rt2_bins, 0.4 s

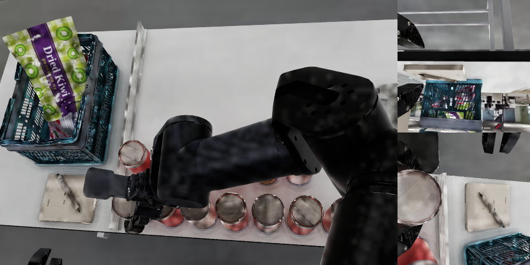R 297 83 72, 3 53 -85, 100 -6 0, 64. L 183 289 32, 95 -4 -31, 31 -2 95, 54. Camera 145 -206 866, 38 16 -91, 3 -99 -16

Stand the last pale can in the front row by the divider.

0 128 127 128 128 128 129 50 128 128 128 128 128 128 114
